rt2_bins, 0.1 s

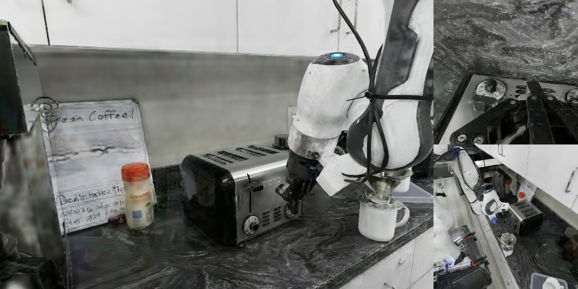R 493 32 97, 34 -19 -92, 8 98 -17, 1. Camera 143 516 375, 78 -59 -21, -61 -79 -3

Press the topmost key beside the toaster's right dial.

0 132 128 126 128 125 129 251
